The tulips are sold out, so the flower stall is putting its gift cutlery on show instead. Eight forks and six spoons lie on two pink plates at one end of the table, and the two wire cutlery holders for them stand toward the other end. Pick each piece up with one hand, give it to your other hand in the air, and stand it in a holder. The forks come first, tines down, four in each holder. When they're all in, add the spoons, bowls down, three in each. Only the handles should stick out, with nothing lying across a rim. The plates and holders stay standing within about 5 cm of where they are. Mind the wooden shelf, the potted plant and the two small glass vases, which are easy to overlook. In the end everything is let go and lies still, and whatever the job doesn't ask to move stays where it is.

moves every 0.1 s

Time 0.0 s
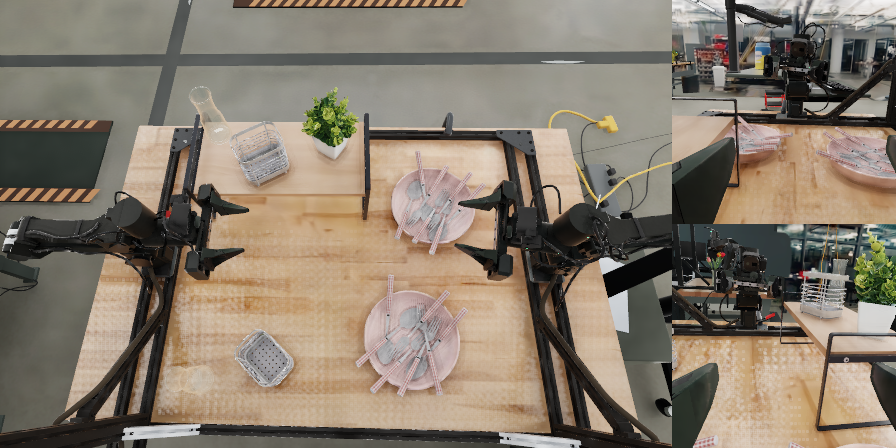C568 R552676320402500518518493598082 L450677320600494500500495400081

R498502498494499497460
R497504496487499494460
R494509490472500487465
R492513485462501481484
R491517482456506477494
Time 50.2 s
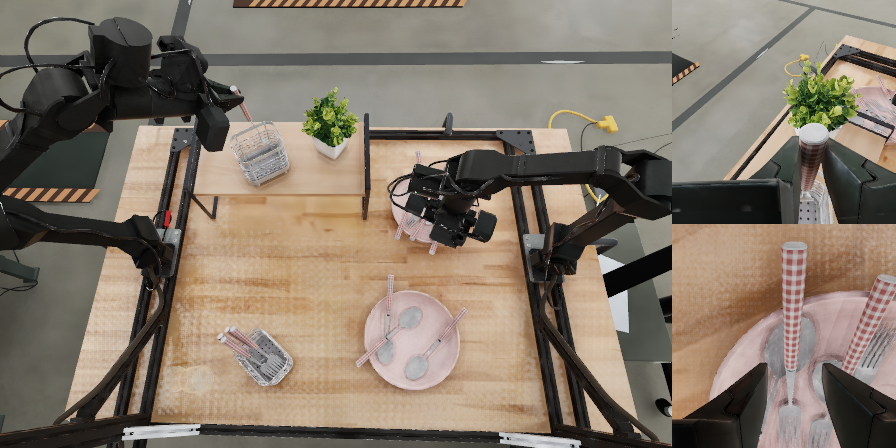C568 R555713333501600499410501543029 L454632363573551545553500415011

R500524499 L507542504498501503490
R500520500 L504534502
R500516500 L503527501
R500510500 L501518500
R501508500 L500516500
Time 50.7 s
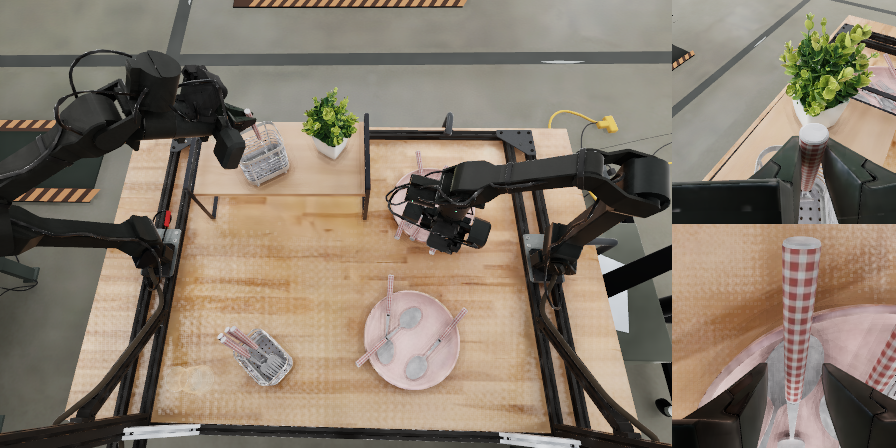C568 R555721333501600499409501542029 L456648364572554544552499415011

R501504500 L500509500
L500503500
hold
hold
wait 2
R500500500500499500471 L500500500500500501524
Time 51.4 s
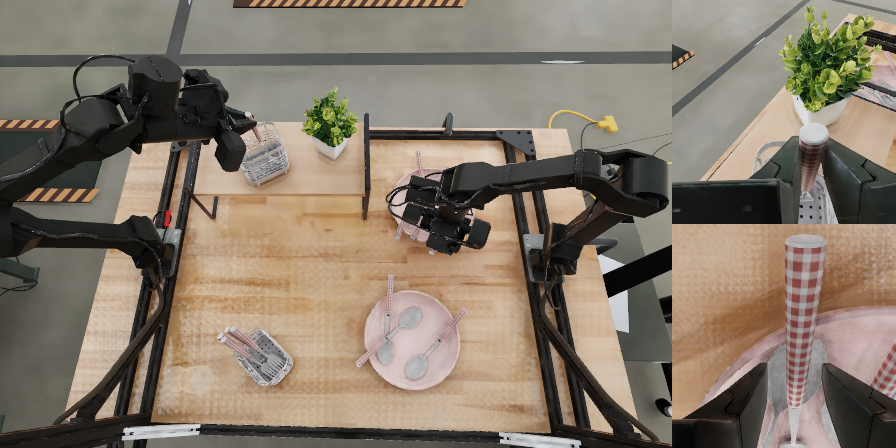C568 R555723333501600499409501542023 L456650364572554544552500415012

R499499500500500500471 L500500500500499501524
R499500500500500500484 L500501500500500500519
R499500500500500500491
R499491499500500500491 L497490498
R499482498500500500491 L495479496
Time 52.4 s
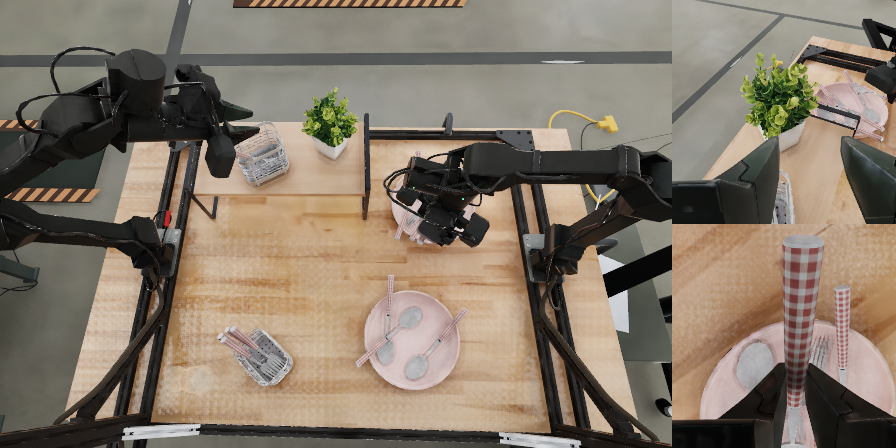C568 R542697329484599500421487560009 L462638352582546533537499407033

R446444485493529524491 L548501444504525485500
R447443484489529525491 L548503437504525483500
R448442484487528525491 L544503435504524482500
R450441482483529524491 L540505447503518486500
R451440482480530524491 L538504460502512489500
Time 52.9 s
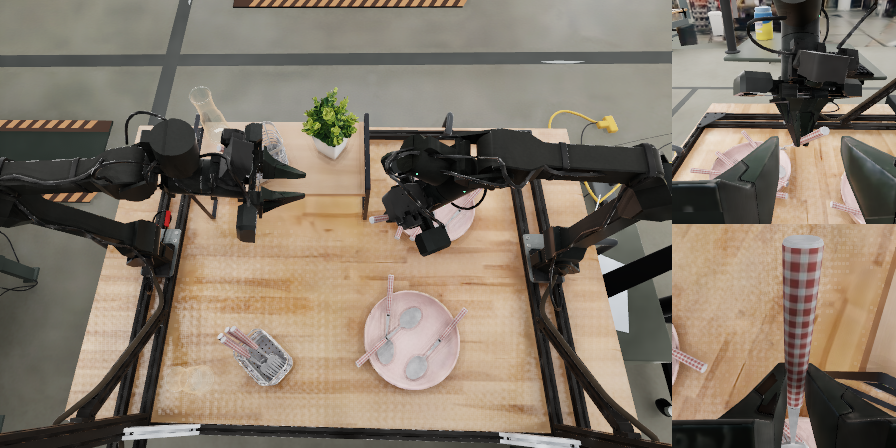C568 R515669321444583499470480593009 L484640322598520499500499400033

R460450485479529520491 L542507480501505495500
R468460488478526515491 L547507493
R482477493486516508491 L539507501
R492489497493508503491 L528505500
R498497499 L513502500
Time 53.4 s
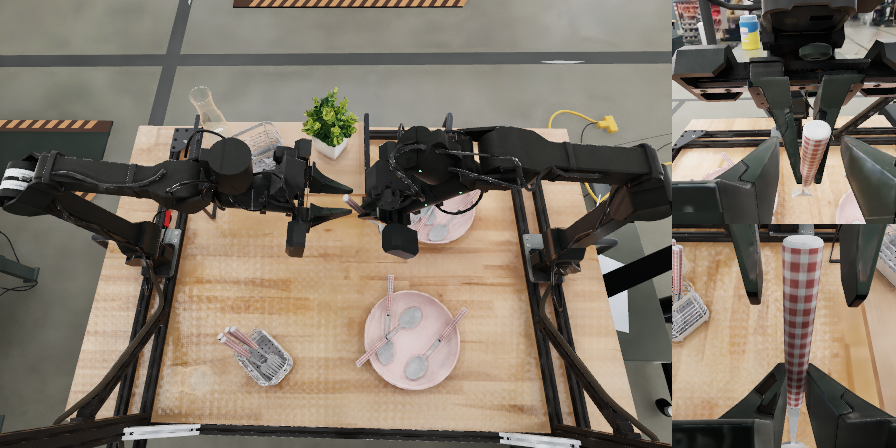C568 R504655317430571500502501600009 L501643318598518497497500400033

L504500500
hold
hold
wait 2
L501500499500500500467
L502500499500500500467
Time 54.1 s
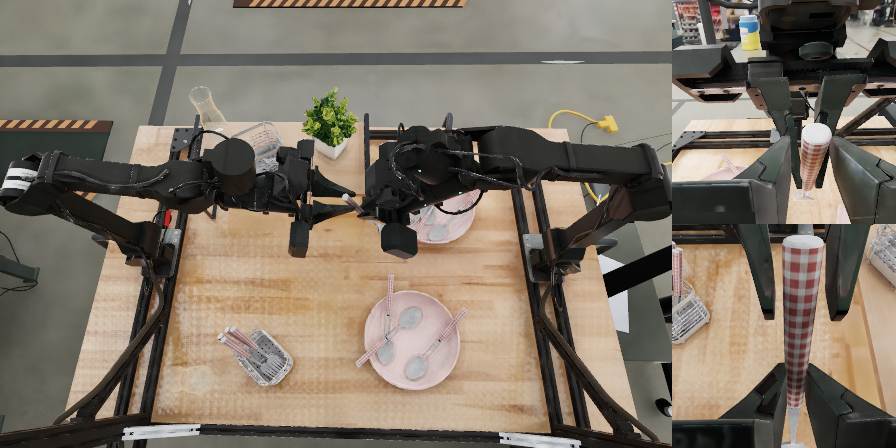C568 R504655317430571501502502600009 L502643318598518497497500400016

L501500499500500500479
L501500499499500500490
L500500500500500500490
L500500500500501500490
hold
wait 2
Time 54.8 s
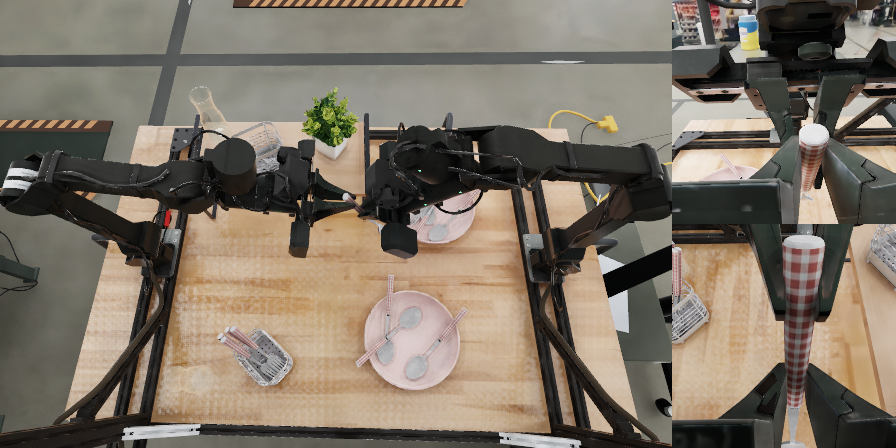C568 R504655317430571501503502600009 L502643318598518496496500400011

hold
R500500500500500500525
R501499500500500501525
R507493500500500500520 L498499500
R514487500 L496498500
R518482500 L482488504499499500490
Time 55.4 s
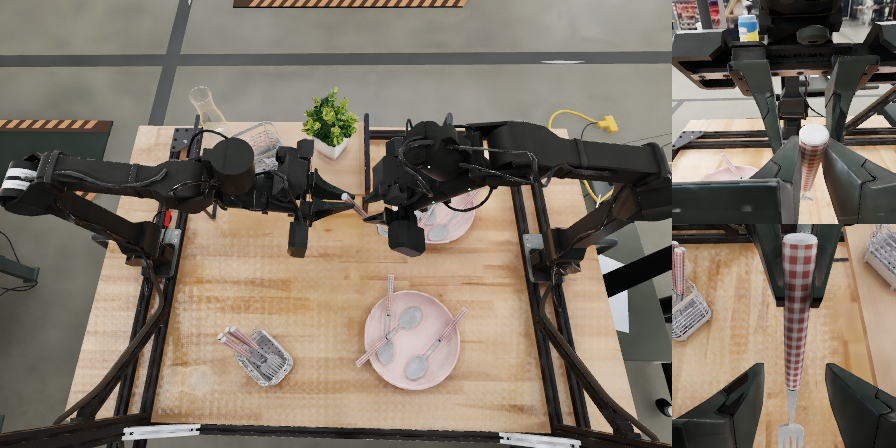C568 R507652317430572501503502600033 L500643318598518496496499400011

R518482500 L468479510498498500490
R517495503503497497500 L458466521497495501490
R516507507506496494500 L455458530495493502490
R517527512510492488500 L451455534494490501490
R520539516512489484500 L450457533494489500490
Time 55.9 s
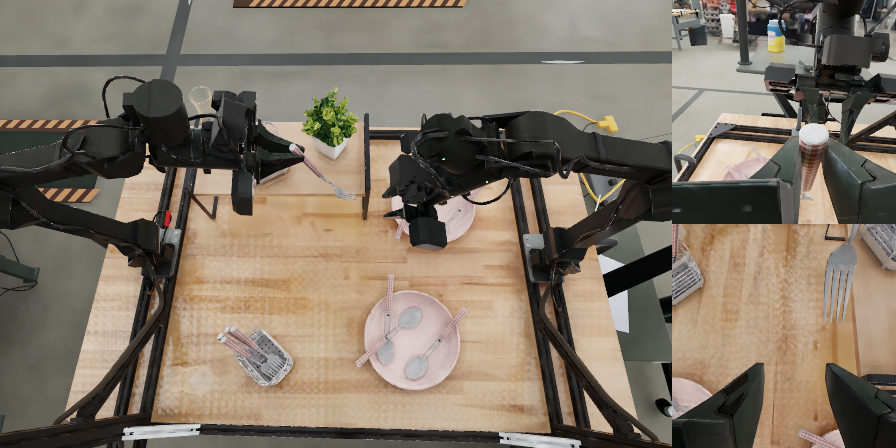C568 R515653319436577502497495600033 L482626330598520505506493400011

R523549519513485480500 L448460531495487500490
R523551520512484479500 L445461532496485499490
R524552520510483479500 L443465531500482499490
R525551520509482480500 L441468532503479500490
R527550519507481480500 L446478530505479504490
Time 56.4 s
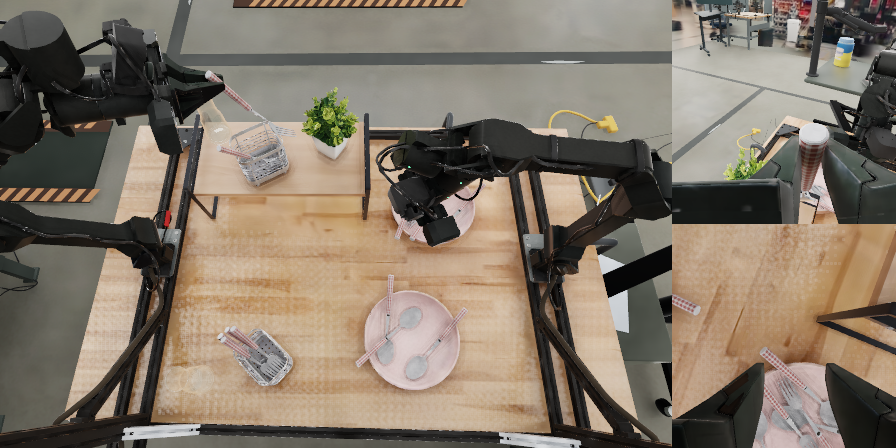C568 R528680330469595504461483591033 L453606349591519535538491408011

R527550518506481480500 L451486528507479506490
R528549518504479481500 L474502522503486510490
R529549519502477482500 L494515517498492512490
R526543517500475486500 L512533515492498514490
R523538514498475489500 L521547516489499517490
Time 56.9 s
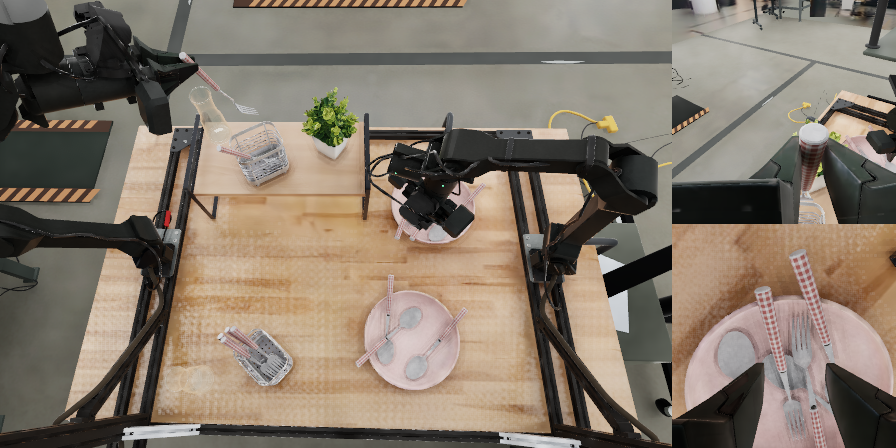C568 R542703339496600501427496568033 L445611359579536550554499416011

R516526509498481493500 L517540512491500513490
R510516504499488496500 L511528507495500508490
R504506501500495499500 L504511504498499503490
R501502501 L502504501
hold
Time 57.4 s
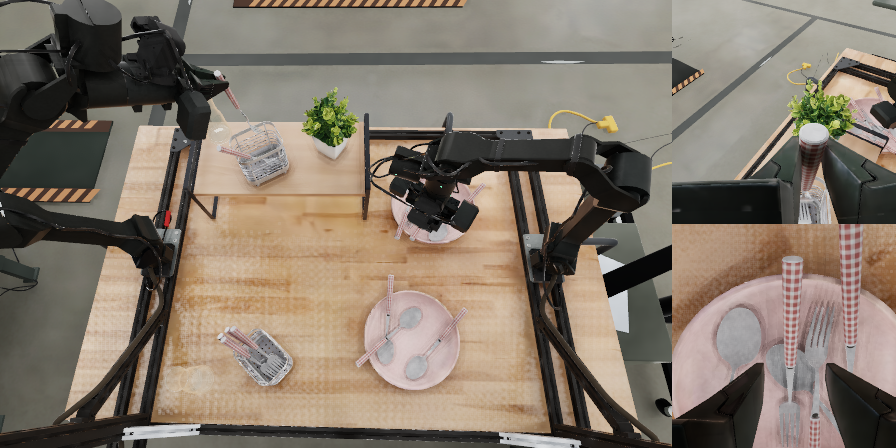C568 R546709340501600500417501556033 L450623362574549547554500416011

hold
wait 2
R500503500500500500495 L502506501
R500506500500500499495 L504511503499500501490
R500513500 L507525507499500503490
R501518500500499500500 L509535508498500503490
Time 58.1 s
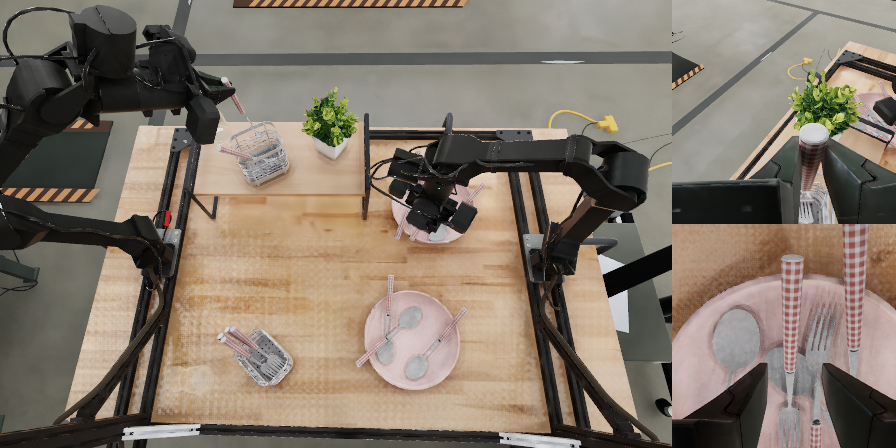C568 R546712340501600500417501556029 L452630363572551546554500416011

R501522500 L509542507498500503490
R501524500 L507540505499500502490
R500520500 L504532503
R500516500 L502525501499500501490
R500511500 L500518501
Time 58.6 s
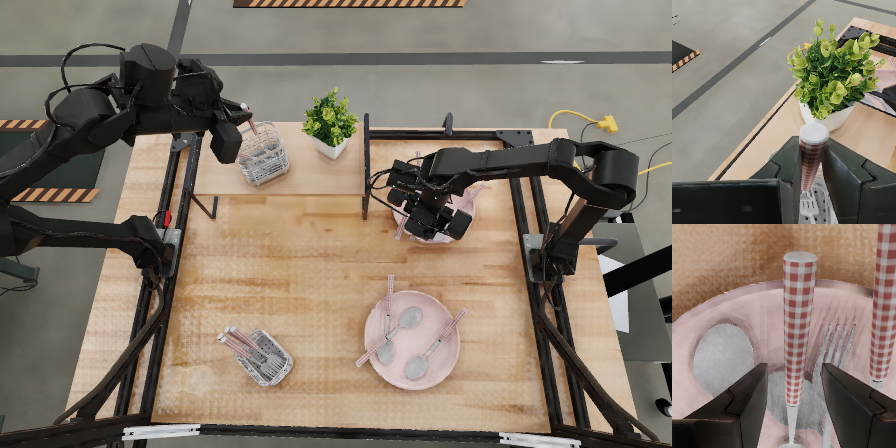C568 R546722340501600500417501555029 L454647365571555545554499416011

R500508500 L500515501
R500504500 L501507500
L500502499
hold
hold
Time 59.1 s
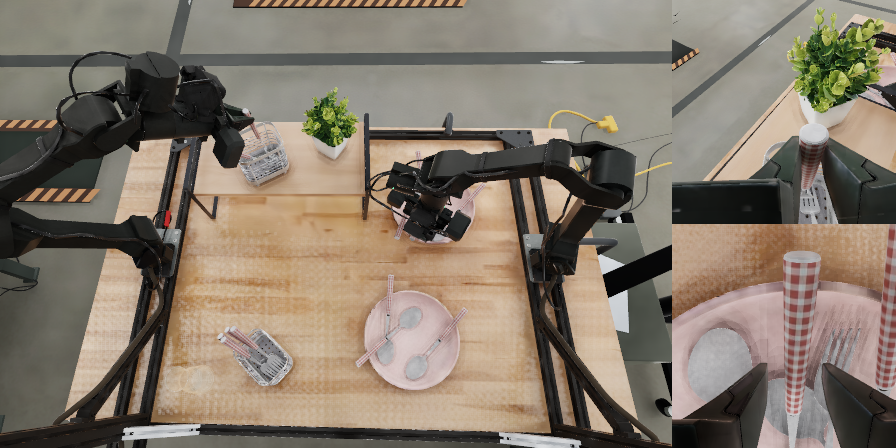C568 R546723340501600500417501555029 L454649365571554545554499416011

hold
R500500500499500500471 L500500500500500500524
R500499500500500500471 L500500500500500500524
R500500500500500500484 L500501500500500501519
R499500500500500500491
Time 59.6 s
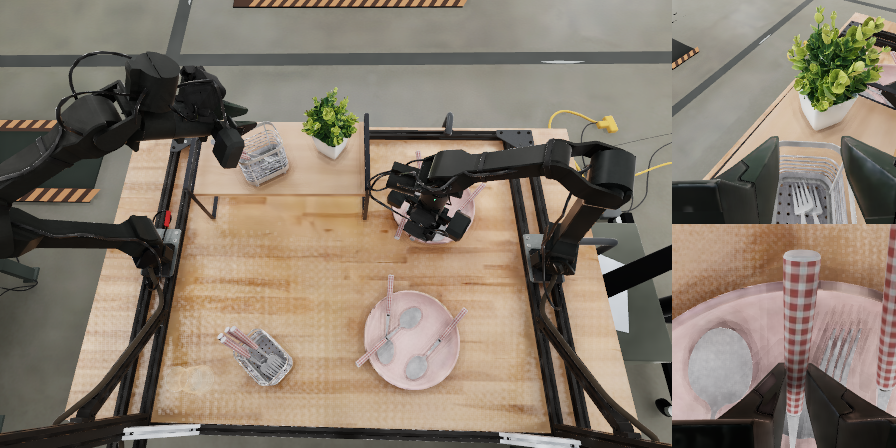C568 R546723340501600499417501555009 L454649365570555545554500416033

R499491499500500500491 L497490499
R499482498500500500491 L494479497
R495466497500501501491 L494473492500501499500
R492455495500503502491 L496473489500503499500
R476446489500511512491 L515482475502511495500
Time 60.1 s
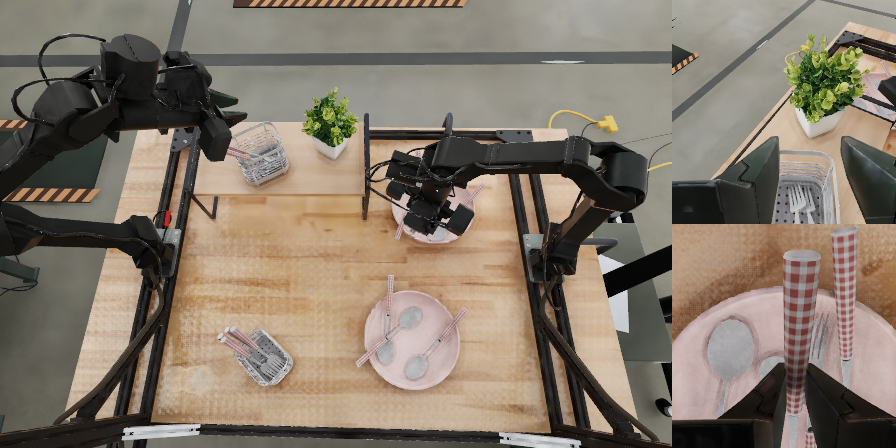C568 R543709339498600500419498558009 L453639361573553543551499414033

R463444483500519520491 L533491463504518491500
R455442479497524525491 L546500449505524487500
R455442477494525526491 L549501443505526485500
R456442476491524526491 L549504437504525484500
R457441475489523526491 L545504435504524483500
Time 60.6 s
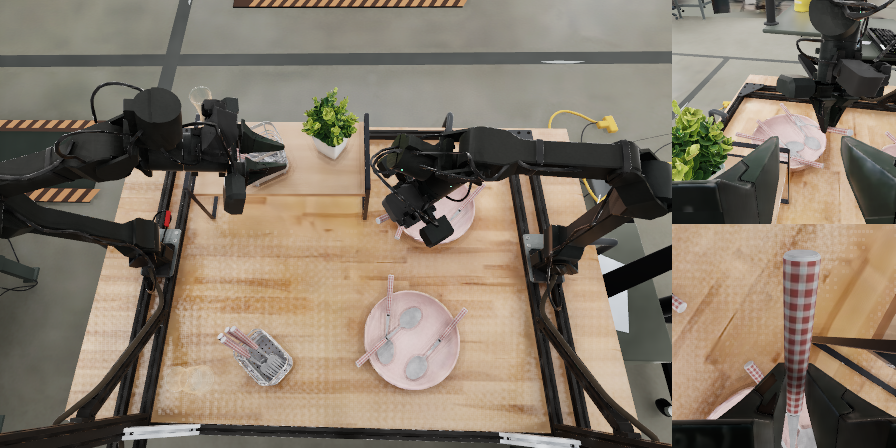C568 R521681328457590502454477586009 L475639333595530511512498401033

R460439474484524526491 L542505445503518485500
R461438475480525527491 L539506458502513488500
R468447479479525522491 L543507477501507494500
R475457482479523517491 L548507492
R486475490486515510491 L539505499
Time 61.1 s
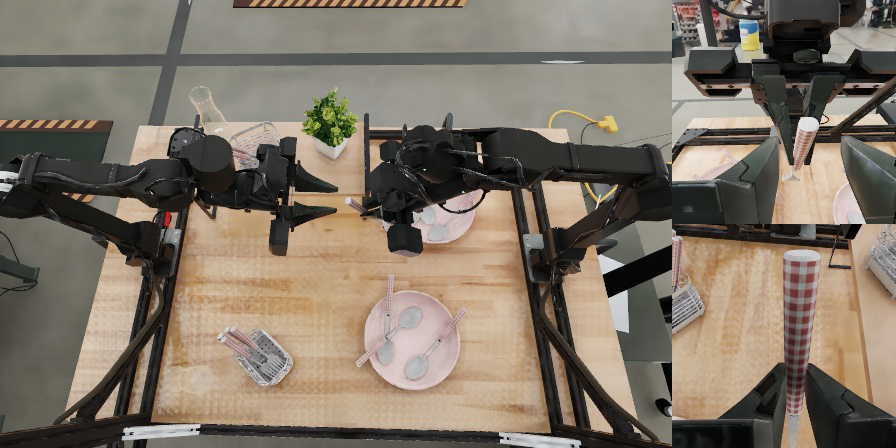C568 R505655317427569501499498600009 L496643318598517496496499400033

R493490496493507504491 L528505499
R498498500 L514503499
L505501500
hold
hold
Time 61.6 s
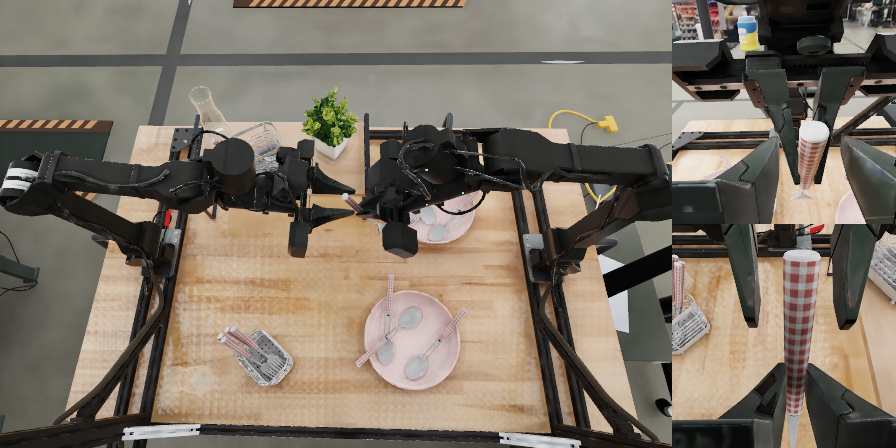C568 R503654317426567501502501600009 L502644318598517496496499400033

L501499500500500500467
L501498500500500500467
L501499500500500500479
L501500500500500500490
L500501500500500500490
L500500500500500500490
R501500499500500500525
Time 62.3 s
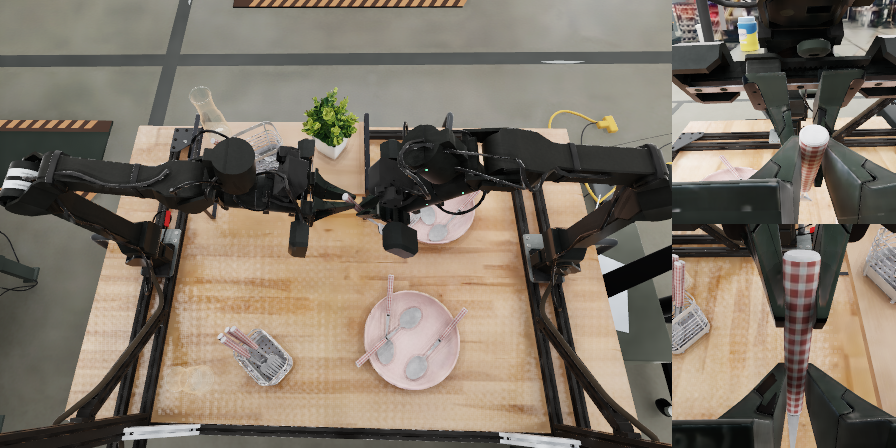C568 R503654317426567501502501600011 L502643318598517496496499400011

R501499500500500500525
R510491500500500500520 L498499500
R519483500 L496498500
R521483501500501500500 L482488505499499500490
R519487502499502499500 L469479510498498501490
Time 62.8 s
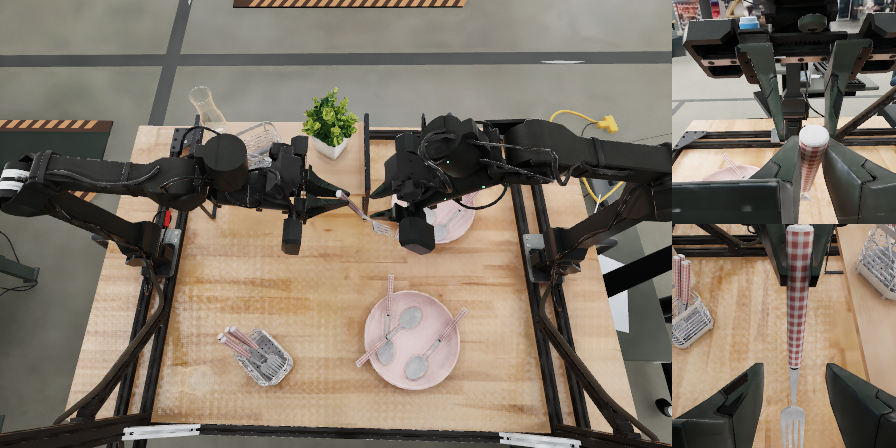C568 R510649317426568501503502600033 L497640320598518497497499400011

R519505512493509494500 L458467520497495502490
R521520523488517489500 L454459529495493502490
R524538533484526484500 L451456533494490501490
R527546536482531481500 L450457532494489500490
R529551538481535481500 L448459531496487499490
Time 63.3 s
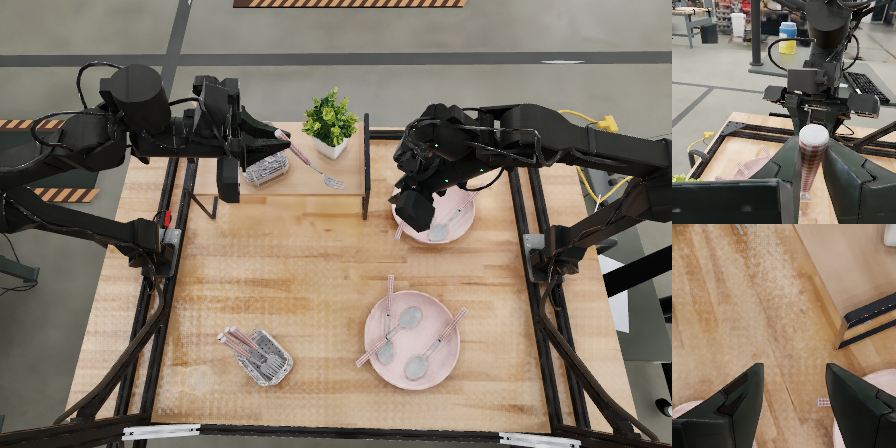C568 R522663331446584508543519588033 L475620335597520511513491401011

R530550538482537482500 L445461531497485499490
R531550538484539483500 L443465530500482500490
R532549538485540484500 L441469531503479501490
R534548537487542485500 L447478530505479503490
R535547536489543485500 L453485528506480505490
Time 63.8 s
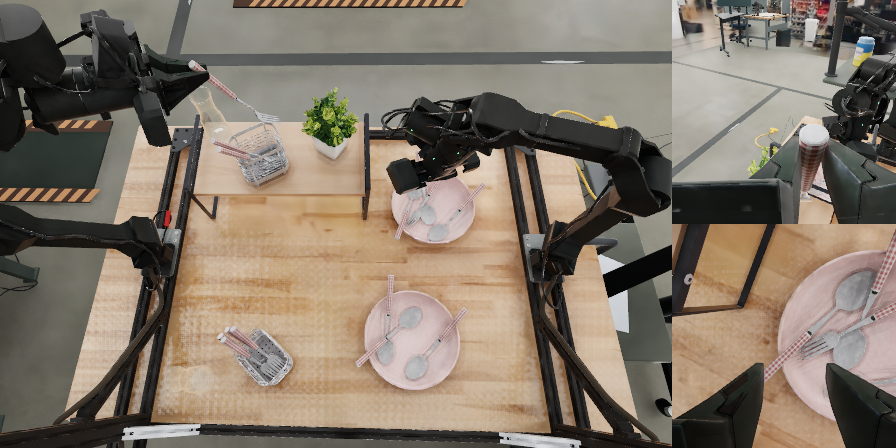C568 R538688349480597510593516532033 L448604352588520542544494410011

R535545534490545487500 L475502521502487509490
R534544533490547489500 L494515516498493512490
R530538528491546493500 L512534514493497515490
R526533524492544496500 L521547516490499517490
R517522516494532498500 L517541512491500513490
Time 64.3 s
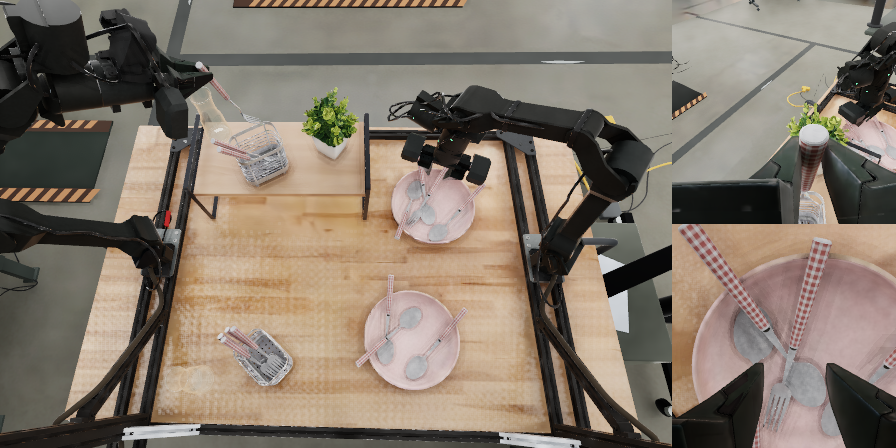C568 R553707364499600501590501456033 L448617360577543548553500415011

R511514510496521499500 L510528508494500508490
R504505503499509500500 L504512502498500503490
R502502500500503500500 L501504501
hold
hold
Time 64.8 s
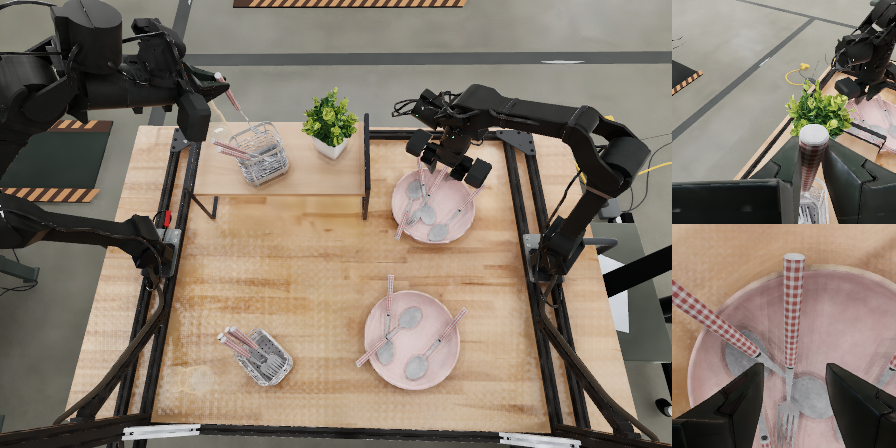C568 R555710365500600499583500444033 L451623361574549546553500415011

hold
hold
R500502500500500500494 L502505501499500501490
R500505500500500500494 L505510502
R500512500 L508525504498500502490
R500517500500501500500 L511535506498500503490
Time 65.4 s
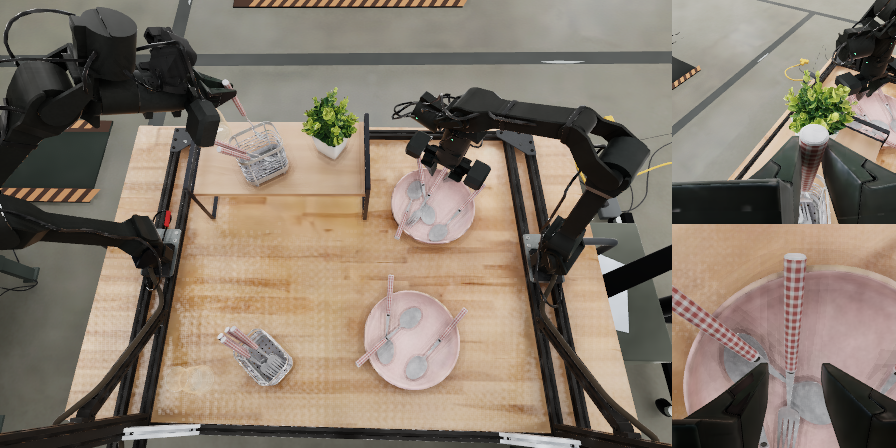C568 R555712365500600499583500444028 L453629362573551545553500415011

R500522500 L510541506498500503490
R500524500 L508540504499500503490
R500520500 L504532502
R500515500 L502526501499500501490
R499510501 L500518501
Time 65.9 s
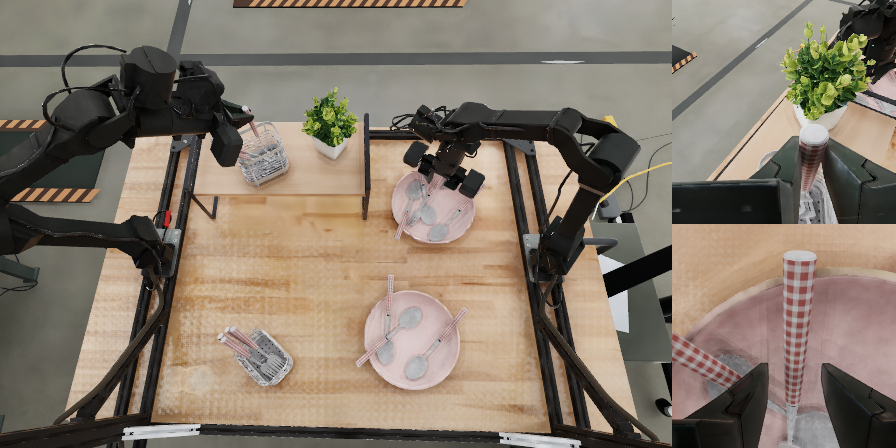C568 R555721365500600499583500444028 L455645363572554544553500415011

R500508500 L500515501
R500504500 L500509500
L500504500
hold
hold
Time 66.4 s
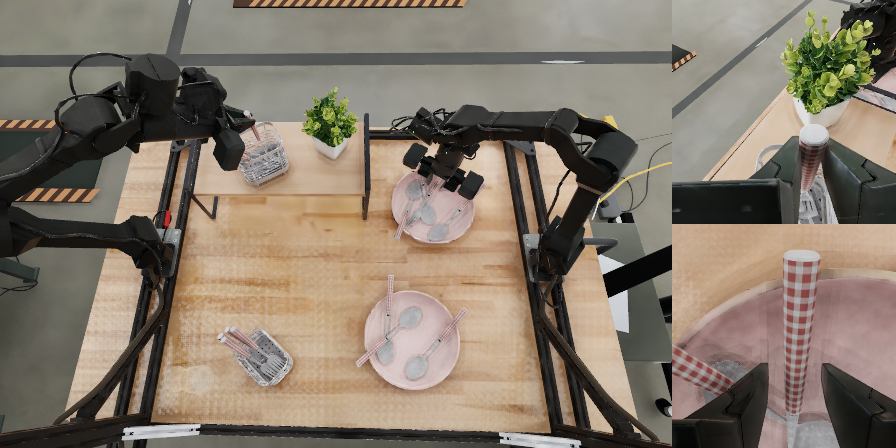C568 R555723365500600499583500444028 L455649364572554544553500415011

R500500500500500500472 L500501500500500501524
R500499501500500500472 L500500500500500501524
R500500500500500500484 L500500500500500501519
R500500500500500500491
R500491501500500500491 L498492498
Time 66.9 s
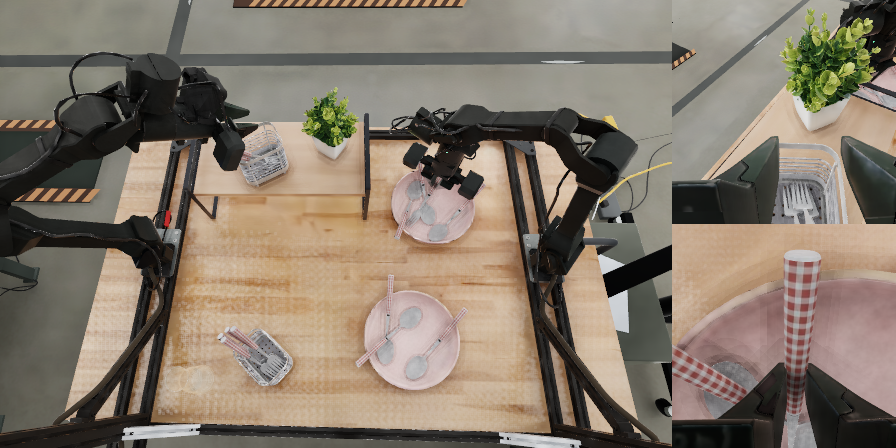C568 R555723365499600499583500444009 L455648363571555544553500415033

R501480502500500500491 L496484497
R498466502500497501491 L493476495
R497458500500495501491 L492472493500501500500
R478452486503478507491 L504479484501506496500
R462452472506462512491 L518488476502512494500
